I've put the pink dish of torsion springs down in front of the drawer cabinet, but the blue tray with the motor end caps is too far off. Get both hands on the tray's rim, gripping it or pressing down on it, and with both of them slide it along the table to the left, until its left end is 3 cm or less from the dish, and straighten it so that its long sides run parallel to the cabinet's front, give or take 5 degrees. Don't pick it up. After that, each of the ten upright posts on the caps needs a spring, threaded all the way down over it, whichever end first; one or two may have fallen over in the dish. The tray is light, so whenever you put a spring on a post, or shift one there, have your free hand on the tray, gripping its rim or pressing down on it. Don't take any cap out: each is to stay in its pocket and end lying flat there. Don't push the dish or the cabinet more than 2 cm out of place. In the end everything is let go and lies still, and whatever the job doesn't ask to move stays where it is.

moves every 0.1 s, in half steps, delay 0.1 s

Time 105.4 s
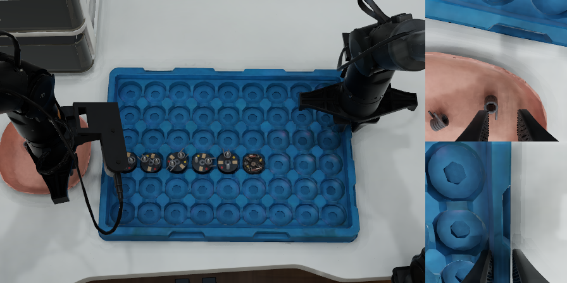C566 R550738362499600500600501499012 L446732342499600499521499402018

L490508505
L490512505
L492510503
L496508502
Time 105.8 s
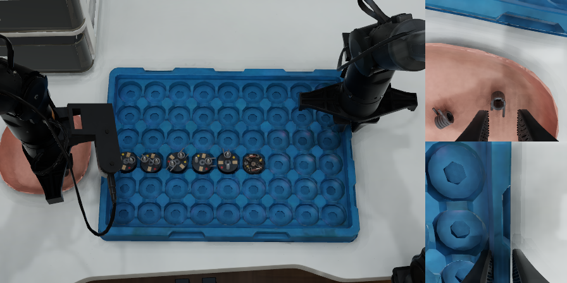C566 R550738362499600500600501499012 L444733343500600501520501402018

L498504500
hold
hold
hold
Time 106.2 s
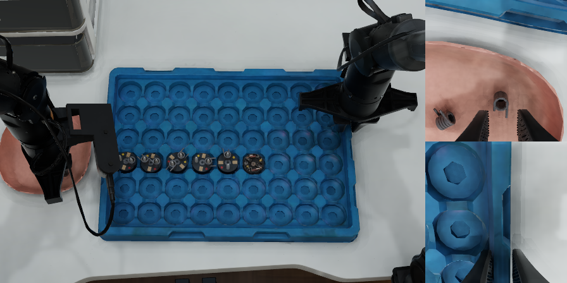C566 R550738362499600500600501499012 L444734344500600501520501402018

L498506498
L498512500
L498518500
L500520502
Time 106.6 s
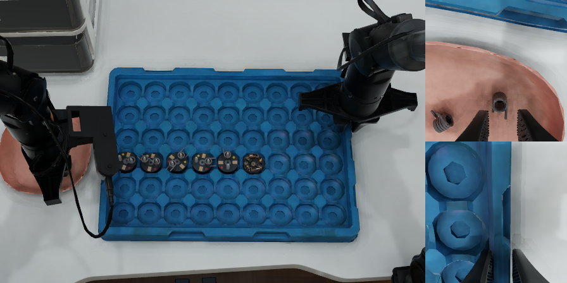C566 R550738362499600500600501499012 L444735343500600501519500402018

L500514502
L500512502
L500514500
L500512500
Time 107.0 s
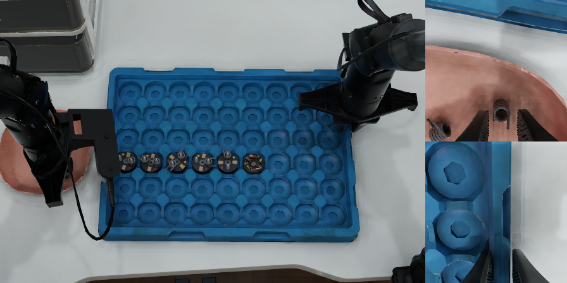C566 R550738362499600500600501499012 L444738344500600501519500402018

L500512500
L500512500
L498508500
L498504500
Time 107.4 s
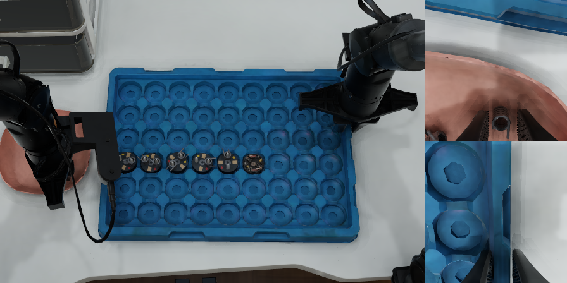C566 R550738362499600500600501499012 L444740343501600501519500402018

hold
hold
hold
L500500500500500502490
L500500500500500502490
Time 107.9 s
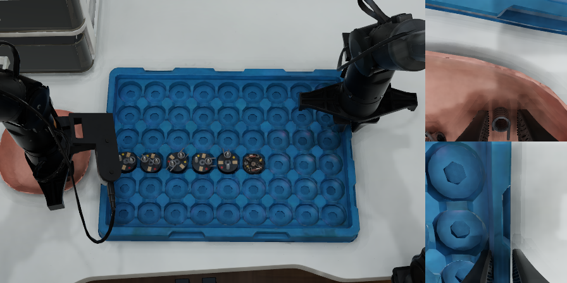C566 R550738362499600500600501499012 L444740343501600501519501402015

hold
hold
hold
hold
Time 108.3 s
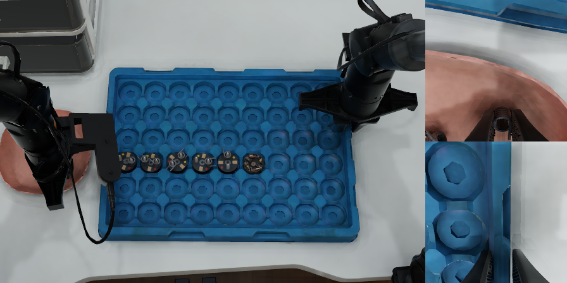C566 R550738362499600500600501499012 L444740343500600501518501402010

L502484502
L502468502
L514446503500502498500
L528430508
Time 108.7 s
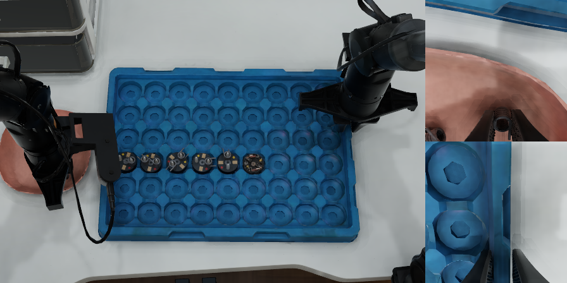C566 R550738362499600500600501499012 L444738343499600500518500402010

L551432512502504498500
L567440513500506498500
L581458514500506498500
L585472514500508498500
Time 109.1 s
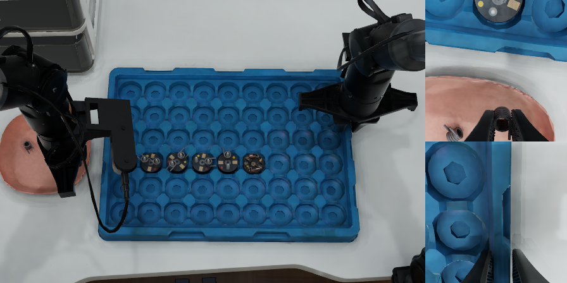C566 R550738362499600500600501499012 L451729345499600501513501401010

L590486510498506498500
L590492508498506498500
L590494510498506498500
L590494510498508498500
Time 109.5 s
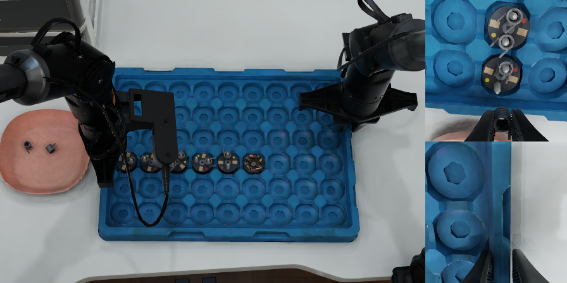C566 R550738362499600500600501499012 L466728348500600502508502400010

L589492512498508498500
L586492510498508498500
L562492506
L552492504498502498500
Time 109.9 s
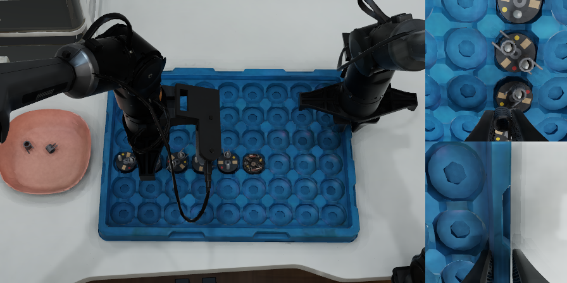C566 R550738362499600500600501499012 L480728350500600502502502400010

L546492503498502498500
L548492503498504498500
L542490503
L528492500
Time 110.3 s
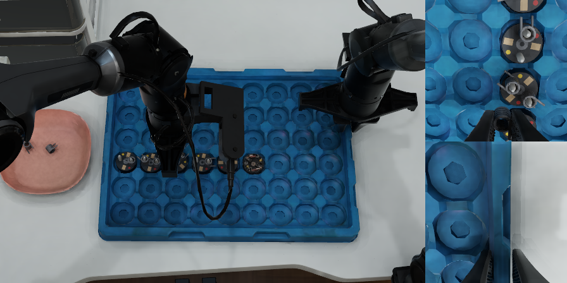C566 R550738362499600500600501499012 L487728351500600502499502400010

L522496496
L519498491
L521500489
L521500489
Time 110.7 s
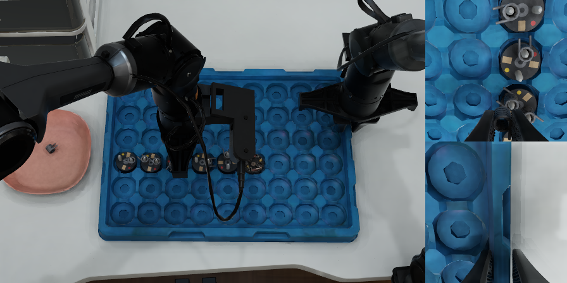C566 R550738362499600500600501499012 L490728351500600502499502400010

L521498489498500498500
L521498491
L517496493
L512494497
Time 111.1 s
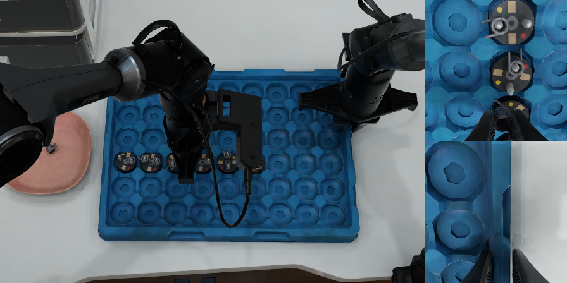C566 R550738362499600500600501499012 L492730349499600501498501400010

L510492499
L510492501
L508492499
L508492499
L506492498
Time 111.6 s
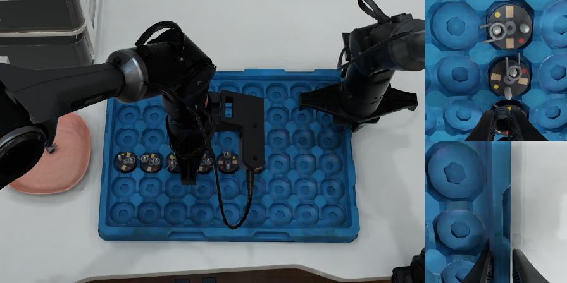C566 R550738362499600500600501499012 L492730349500600501498501400010

L504494500
L502496500
hold
hold
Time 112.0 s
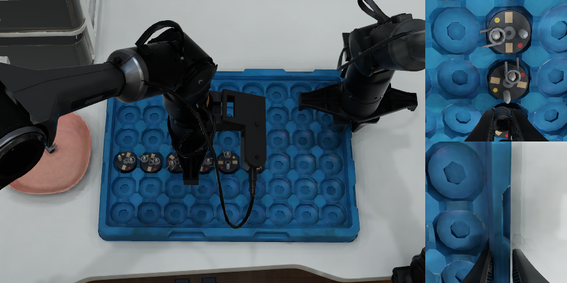C566 R550738362499600500600501499012 L493729349500600501499501400010

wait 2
L500502498
L500508494
L499514492
L498512494
L496516494
L498520498
L498520498
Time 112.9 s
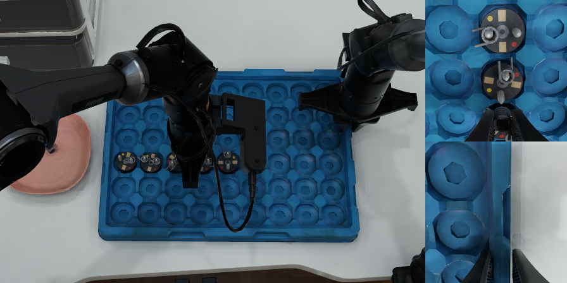C566 R550738362499600500600501499012 L493730348500600500499500400010

L498516498
L498514498
L498514498
L498514498
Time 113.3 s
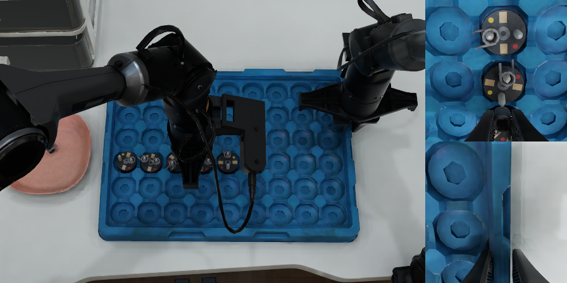C566 R550738362499600500600501499012 L493731348501600501499501400010

L498514498
L498512496
L498508498
L498504500
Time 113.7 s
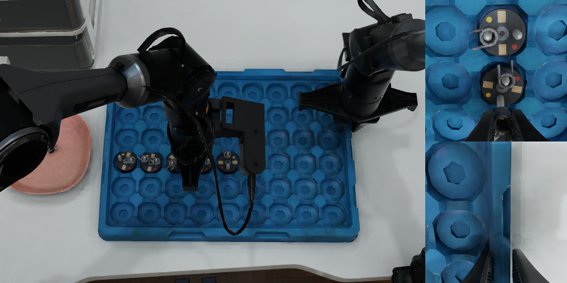C566 R550738362499600500600501499012 L493732347500600500499500400010

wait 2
L500502500
L500506500
L500508500
L500508500
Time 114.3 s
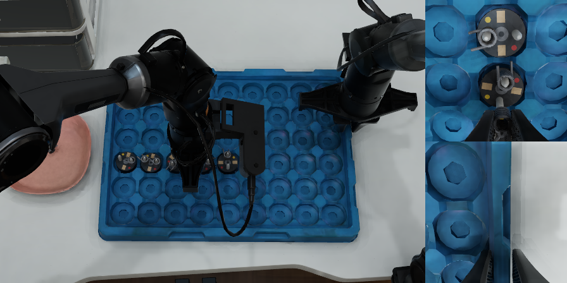C566 R550738362499600500600501499012 L493733347500600500499500400010

L500508500
L500508500
L500504500
hold
